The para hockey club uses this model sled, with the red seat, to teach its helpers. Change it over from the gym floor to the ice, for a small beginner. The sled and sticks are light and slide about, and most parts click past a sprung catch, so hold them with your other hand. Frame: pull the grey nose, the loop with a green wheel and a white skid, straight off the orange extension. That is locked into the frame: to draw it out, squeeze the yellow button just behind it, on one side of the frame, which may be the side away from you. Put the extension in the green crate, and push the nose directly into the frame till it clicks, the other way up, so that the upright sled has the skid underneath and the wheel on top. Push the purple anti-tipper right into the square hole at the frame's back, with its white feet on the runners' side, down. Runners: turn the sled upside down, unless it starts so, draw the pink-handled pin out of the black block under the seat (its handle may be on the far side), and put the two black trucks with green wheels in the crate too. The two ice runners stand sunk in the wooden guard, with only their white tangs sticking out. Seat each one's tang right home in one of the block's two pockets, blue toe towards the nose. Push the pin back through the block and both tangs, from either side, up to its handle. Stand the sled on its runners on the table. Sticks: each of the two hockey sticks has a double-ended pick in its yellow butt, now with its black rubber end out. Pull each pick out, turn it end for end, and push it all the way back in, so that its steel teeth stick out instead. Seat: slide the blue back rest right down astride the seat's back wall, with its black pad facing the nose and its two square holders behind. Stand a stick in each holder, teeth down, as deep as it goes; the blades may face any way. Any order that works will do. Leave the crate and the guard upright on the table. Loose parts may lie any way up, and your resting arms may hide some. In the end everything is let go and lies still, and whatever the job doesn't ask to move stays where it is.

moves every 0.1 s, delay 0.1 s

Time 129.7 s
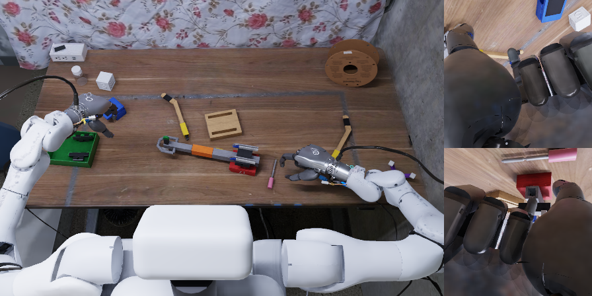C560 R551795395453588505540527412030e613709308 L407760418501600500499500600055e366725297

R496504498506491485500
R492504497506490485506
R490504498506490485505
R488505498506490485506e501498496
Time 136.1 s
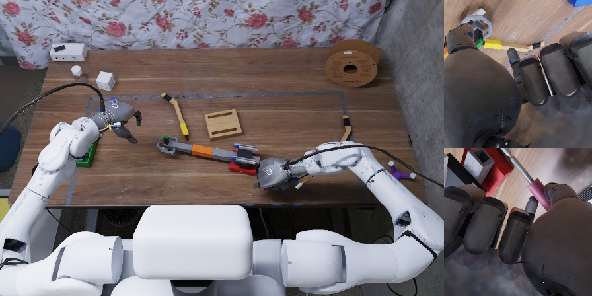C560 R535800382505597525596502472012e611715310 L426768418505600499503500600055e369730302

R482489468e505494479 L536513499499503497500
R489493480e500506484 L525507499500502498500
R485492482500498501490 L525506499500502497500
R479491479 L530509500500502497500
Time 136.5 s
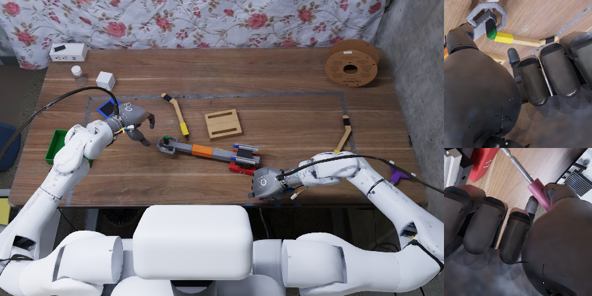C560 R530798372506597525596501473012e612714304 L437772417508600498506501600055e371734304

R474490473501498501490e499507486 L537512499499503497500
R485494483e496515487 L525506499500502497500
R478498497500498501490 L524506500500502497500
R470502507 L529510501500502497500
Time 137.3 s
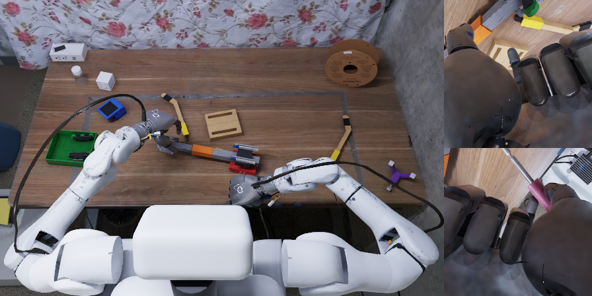C560 R512798368505597525597502477012e606728308 L458780417514599498511501599055e380743310

R487500522 L536513498499503497500
R492499514 L523507499
R496498505 L524507500500501497500
L529509502500501497500
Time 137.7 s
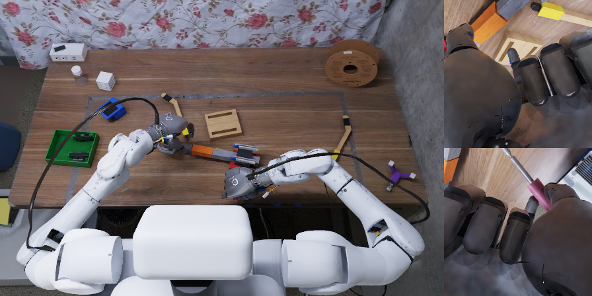C560 R509799374504597525597502477012e602732313 L468785417517598497513501599055e385747313

L537513498499503496500e516509511
L523507499499502498500e509504508
L522508500499502499500
L527508501500501498500
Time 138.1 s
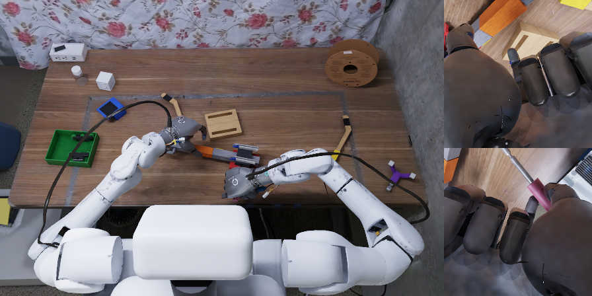C560 R509799374504597525597502478012e602731313 L479789416520598495516502599055e390750315

Re503495501 L529509499500502497500
Re504494501 L524507499500502497500
L513504501
L511503500
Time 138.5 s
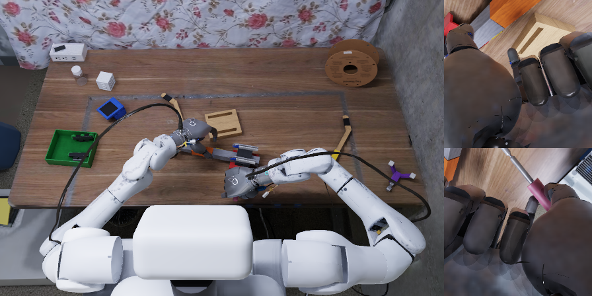C560 R509798374504597525597502478012e603731314 L488792416523597494518501598055e395752317

L512503501
L513502500500501499500
L511501501
L508501501500501499500
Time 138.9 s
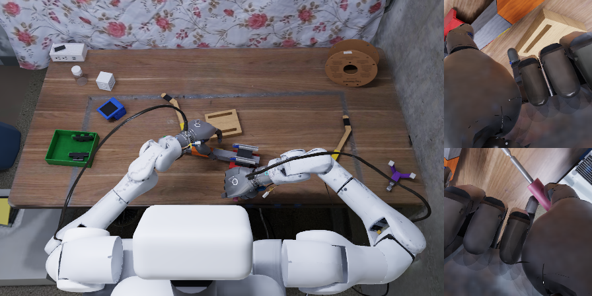C560 R509798374504597525597502478012e603730314 L492794416523597494519501598055e397753318

L508501501
L508501501
L509501501500500499500
L506500501
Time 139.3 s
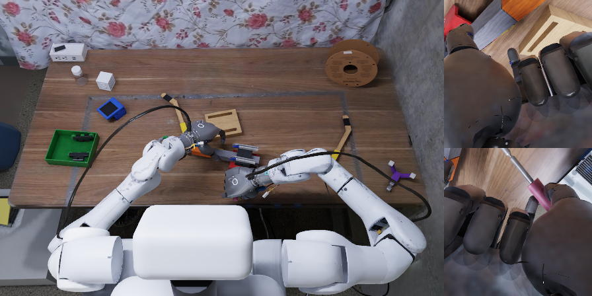C560 R509798374504597525597502478012e603730314 L495795416524597494520501598055e399754319

L503500501
L501499501
L501498501
L501498501
L501498501
L501498501
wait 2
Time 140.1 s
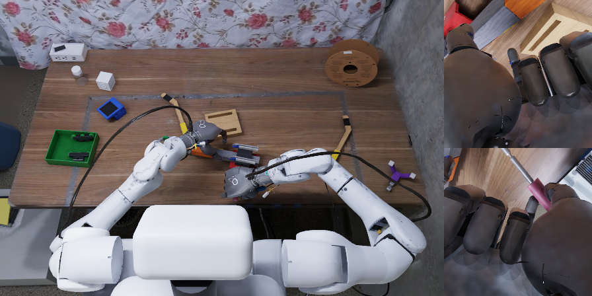C560 R509798374504597525597502478012e603730314 L495795416525597494520501598055e400754319

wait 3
R500500502501501500490 L502508500
R499499504501502500490 L504514500
R500499504501503500490 L504517499
R500499503 L502511499
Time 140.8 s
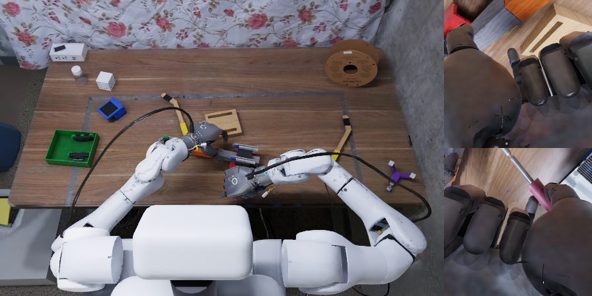C560 R509798375504596526597503475012e603730313 L497798416525597494520501598055e400754319

L501509499499501500493
L502509499500501500493
L502509499
L502509499
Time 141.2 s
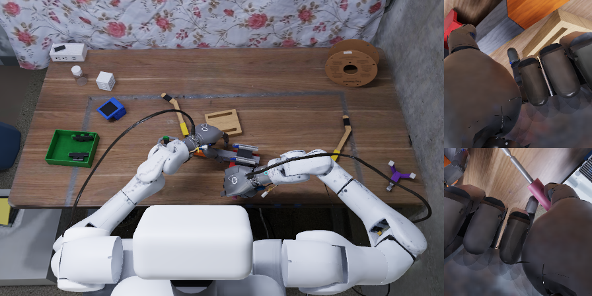C560 R509798375504596526597503475012e603730313 L497801416525597494520501598050e401755319

L501509499
L502509499
L501506499
L501504499499500500460
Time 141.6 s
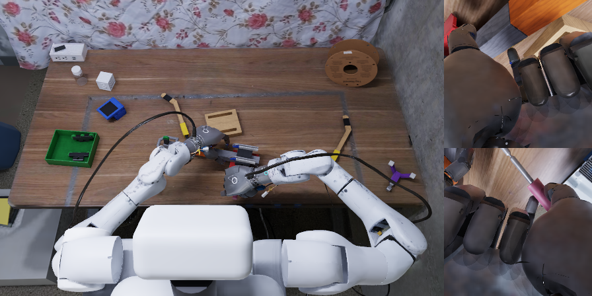C560 R509798375504596527597503475012e603730313 L498804416525597494520501598050e402755319

L500502500500500500460
L500501500500500500476
L499501499500500500476
L499501499500500500476
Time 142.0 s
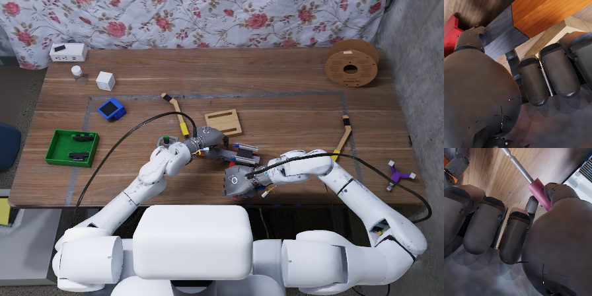C560 R509798375504596527597503475012e603730313 L498804416525597494520501598026e402755319

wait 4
R500500503
R500500506
R500500507500501500490
R500501504
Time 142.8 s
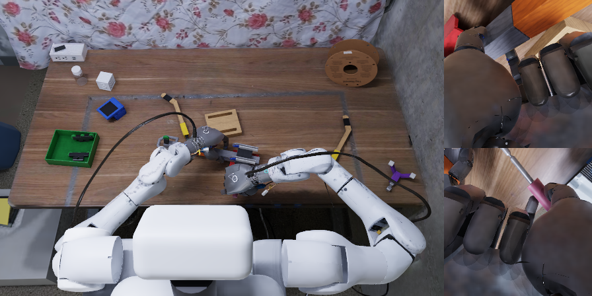C560 R509798377505596527597502474012e603731314 L498804416525597494520501598026e402755319

R500500503
R500500505
R501500506
R501500507
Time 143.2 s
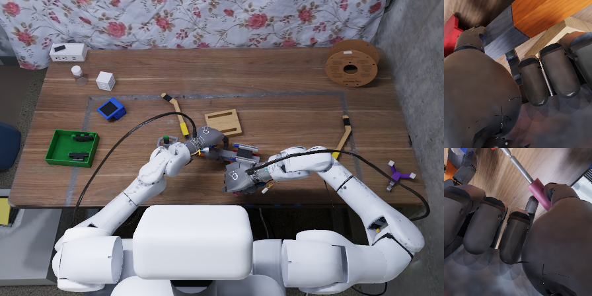C560 R509798379505596526596503474012e602731315 L498804416525597494520501598026e402755319

R501500507
R502500507
R502501507
R501501506
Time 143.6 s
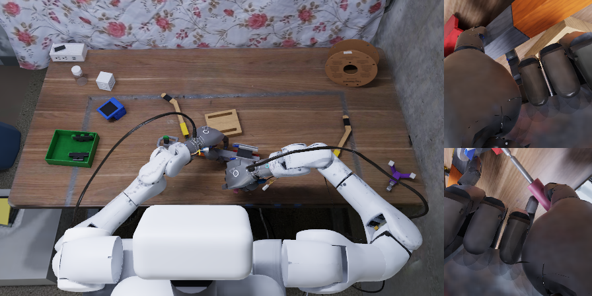C560 R510798382505596526596503474012e601731317 L498804416525597494520501598026e402755319

R501500506
R501500506
R501501506
R501501506
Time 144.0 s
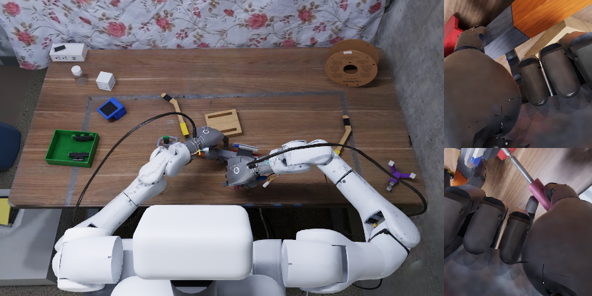C560 R510798384505596527596503473012e601731319 L498804416525597494520501598026e402755319

R502500506e501495507
R501500506e501494507
R502501507
R502501507
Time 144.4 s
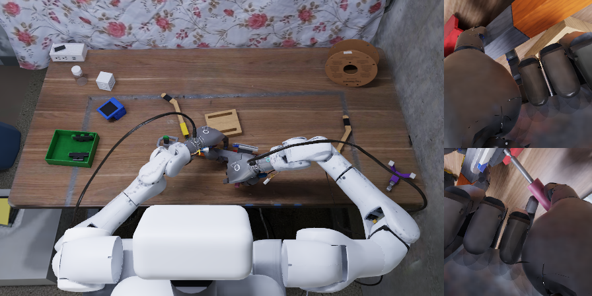C560 R511798387505596527596503474012e601730321 L498804416525597494520501598026e402755319

R502501506
R502501506
R502501507
R502500507
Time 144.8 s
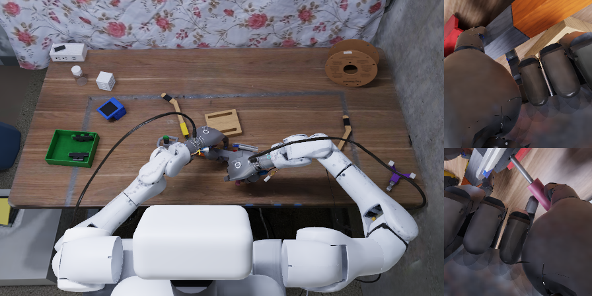C560 R512798389504596526596503474012e600730322 L498804416525597494520501598026e402755319

R502500507e501494507
R502500508e501493508
R502500508
R502500508
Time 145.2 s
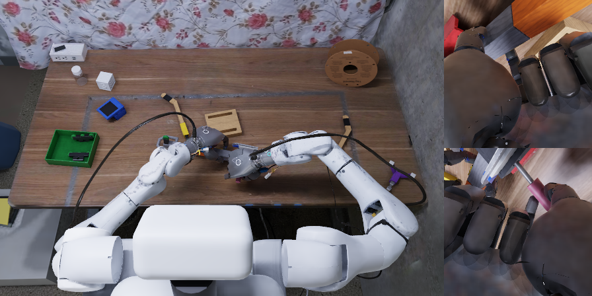C560 R512798391504596526596503474012e600729324 L498804416525597494520501598026e402755319

R503500509
R502500508
R502500508
R502500509
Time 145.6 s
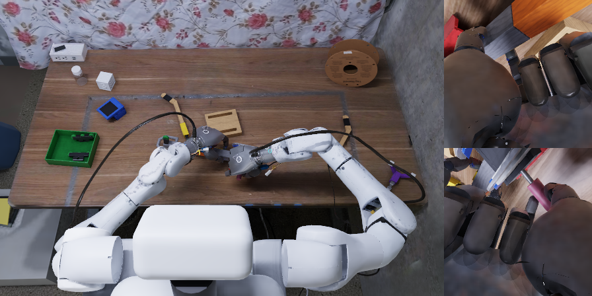C560 R513798393504596526596503474012e599728326 L498804416525597494520501598026e402755319

R502500508e501493507
R502500508e502492507
R503500508
R502500507
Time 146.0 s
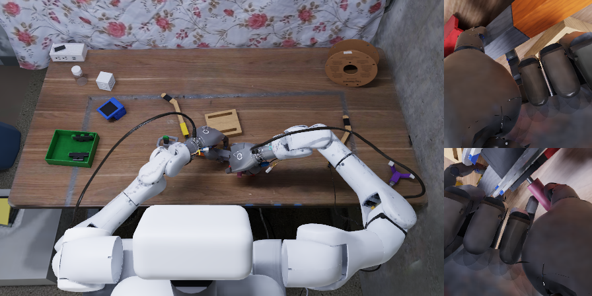C560 R513798396504596526596503474012e599727328 L498804416525597494520501598026e402755319

R502500507
R502500507
R502501506
R502501506
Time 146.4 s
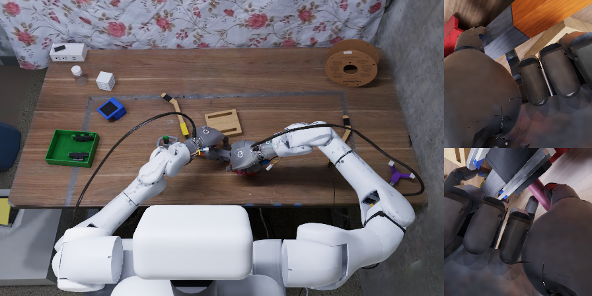C560 R513798397504597526597503474012e599727330 L498804416525597494520501598026e402755319

R502500505e501495503
R502500505e502495503
R503500505
R503500505
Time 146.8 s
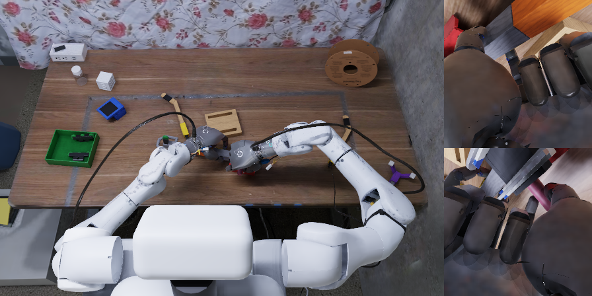C560 R513798398504597526597503475012e599726330 L498804416525597494520501598026e402755319

R503500505
R503500505
R502500504
R502500502
R501500499
R501500499501501500524
R502500500500500500524
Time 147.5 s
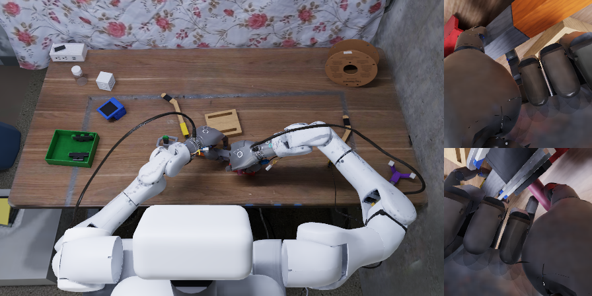C560 R513798397504596527596503474015e599726330 L498804416525597494520501598026e402755319

R501500500500500500516
hold
hold
hold
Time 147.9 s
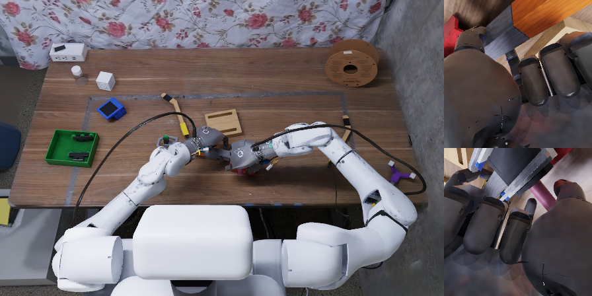C560 R513798398504596527596503473031e600725329 L498804416525597494520501598026e402755319

hold
R500489496
R499477493
R499472493
R499473494
R500484497
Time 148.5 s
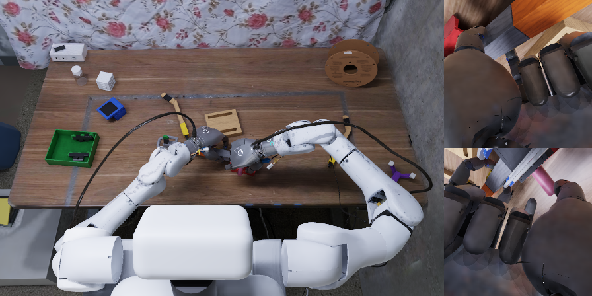C560 R513789394504596526596503474031e602722328 L498804416525597494520501598026e402755319

R499494501
R500499501
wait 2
R496495498504499503500
R492491497509499507500
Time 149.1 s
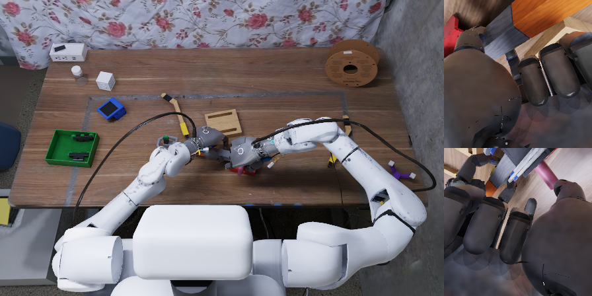C560 R512786395502596529597506474031e604720326 L498804416525597494520501598026e402755319

R491489494512498509505
R491489492514498510505
R490488492514498510505
R490489490513498510500
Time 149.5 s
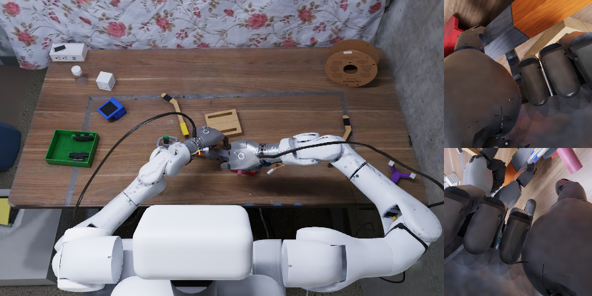C560 R507780393487587547595525480036e609718315 L498804416525597494520501598026e402755319

R490488491514498510505
R490489491514498510500e504503469
R490490491513498510500e500511470 L500485500499500499490
R489489492512499511500 L500470500
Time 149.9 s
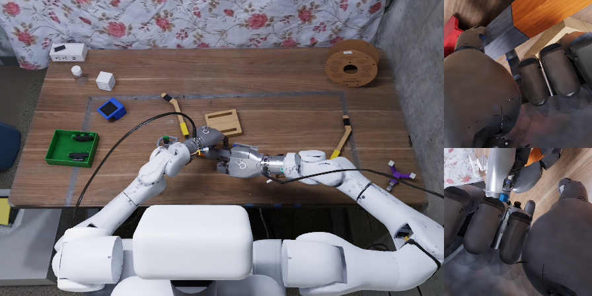C560 R503775390473573563590542490040e611717304 L498804414524597491521503598026e402755319

R493493494508499507500 L499469505
R492493493508499507506 L497463508497499495490
R490488495512498509506e492522476 L495459504491499493490
R492494494508499506500e491523480 L494466511497498495490
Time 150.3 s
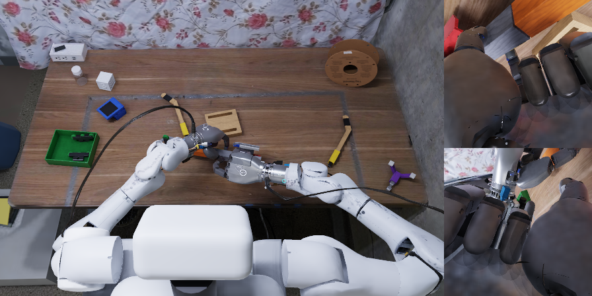C560 R499770388463558572584554500045e610721297 L498794411529594481522513597026e401754320

R494493497508500507500 L493472511496498494490
R491487496512499510500 L494476502489498491490
R489489493513498512505 L491472506488497491490
R488490492513498511505 L490471507487497490490
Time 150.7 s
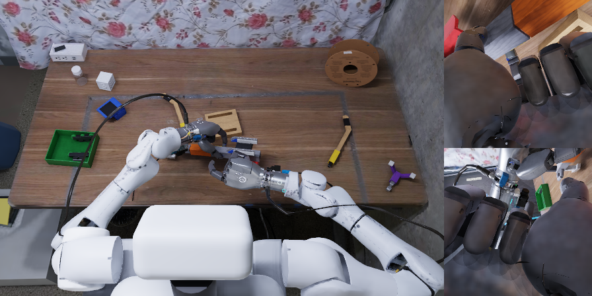C560 R495765386455541579576564511047e606729290 L496786410538586467523526594026e400753323

R488490494513499511505 L491472507487498490490
R487489493513499512500 L490473507487497490490
R487489493513498512505 L491473507487497490490
R487488494514498511500 L491474505487497490490
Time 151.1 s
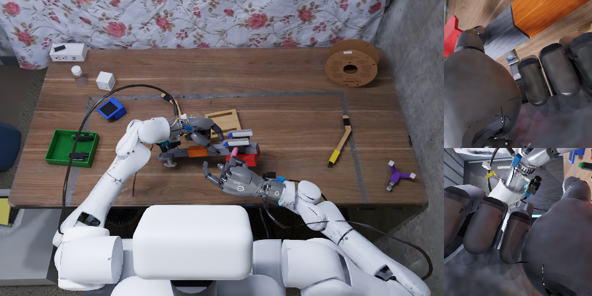C560 R490760383448516584565571527053e599739287 L494778408550570449527544586026e401752326

R483491508510499508500 L491474505487497490490
R479495519506499506500e481521524 L491475505486498490490
R487495515504500504500e492508522 L491475504486498491490
R495499504 L492475504486497491490e494492510
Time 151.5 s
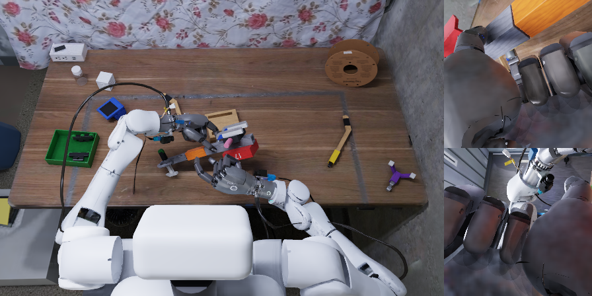C560 R484756388446501584558574536054e592747290 L491771405558549435533559574026e402751328

R498502499 L492474503486497490490e491491509
L490479503487498492490
Re506495507 L490479502486498491490
Re507493508 L492476502486498490490
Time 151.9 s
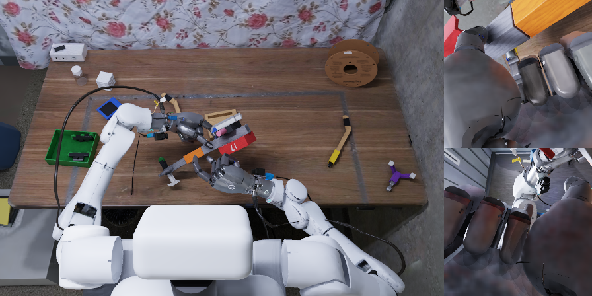C560 R484756388446501584557574535054e593747292 L489763403564524427541569559026e400749331

L492476502486498490490e491492506
L493477502486498491490e487490505
L492489504492498497490
L495489503494498497490
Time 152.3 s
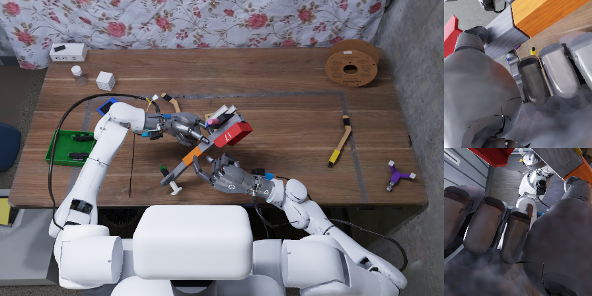C560 R484757387446501584557574536054e594745294 L487756402567503426549574546026e398747332

Re507493508 L496485501493498495490
Re508492509 L495486502493498495490e491493502
L496489502494499495490e489492503
L495493503496499498490
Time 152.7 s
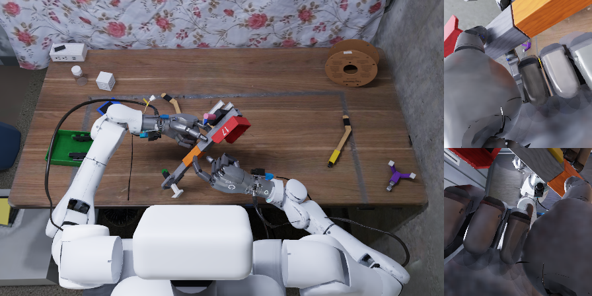C560 R484757387446501584558574536054e595744295 L486752401567489426554575538026e396746332

L496491502496499497490
L496488502495499496490
L496489502495499496490e492494502
Re505494506 L498492503e492494502
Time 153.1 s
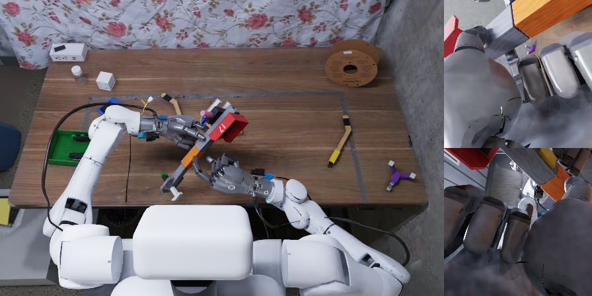C560 R484757387446501584557574536054e596744296 L485749400566479428558575531026e395745332

Re505495506 L497498504
L499496504
L499495504
L499495504
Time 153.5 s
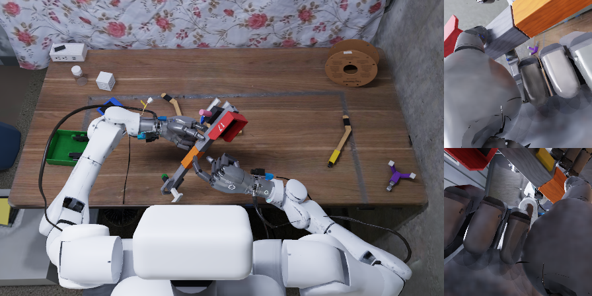C560 R484757387446502584558574536054e596743297 L485750400566479428558576531026e393744332

L499495504
L499496503
L499497502
L500498501
hold
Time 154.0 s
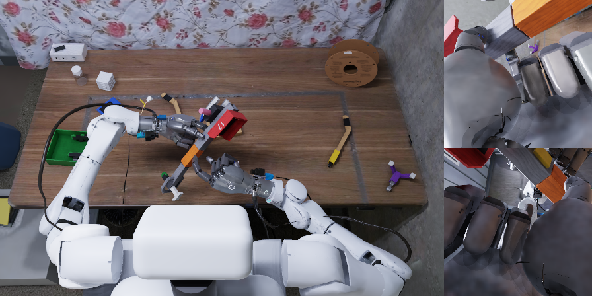C560 R484757387446502584557574536054e596743297 L485749401567480428557575532026e393744332

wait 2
R496501506
R492501511500500499500
R491501512
R494500507
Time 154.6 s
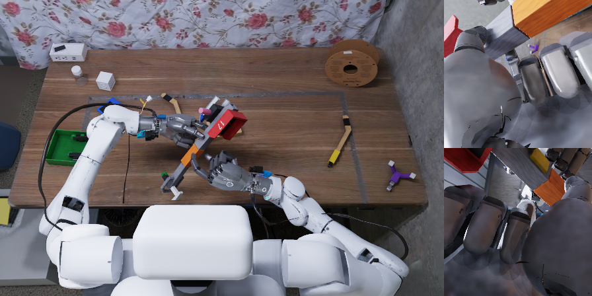C560 R482757391446502584558573536054e595744299 L485749401567480428557575532026e393744332

R495501506499500499494
R495502506499500499494e500498509
R495500506e500499510
R496501505
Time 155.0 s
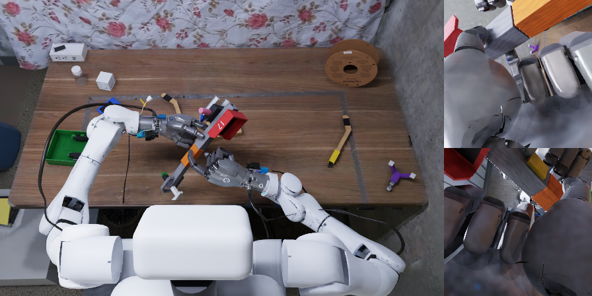C560 R480757393446503584559573535051e594745302 L485749401567480428557575532026e393744332

R496501506
R495501506
R496501504500500500460
R498501501500500500460
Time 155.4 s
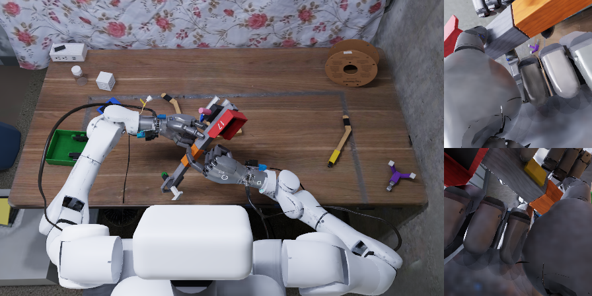C560 R479757395447503584559573535025e593745304 L485749401567480428558575532026e393744332

R499501499500500500477
R499501499500500500477
R499501499500500500477
hold
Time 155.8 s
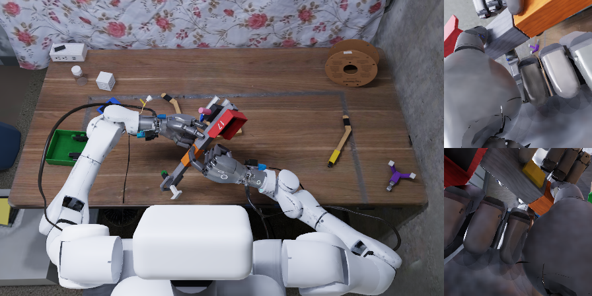C560 R479757396447503585559573535025e593745304 L485749401567480428558575533026e393744332

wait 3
L500500500500500500526
L500500500500500500526
L500500500500500500520
R500496502
R501495502
